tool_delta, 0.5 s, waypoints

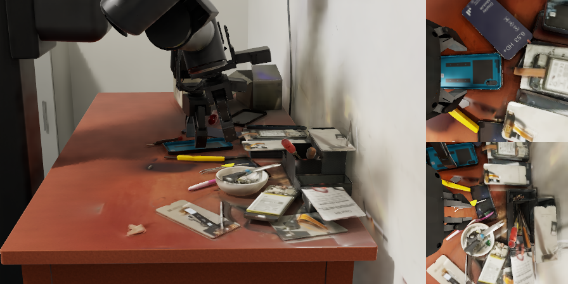R 35 360 1233, 26 97 1, 5 0 -100, 23. L -44 444 1432, -2 100 0, 27 0 -96, 85. Camera 460, 0 30 96, 100 0 0

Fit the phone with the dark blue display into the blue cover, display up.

R500500500500500500499 L515462449500502533501
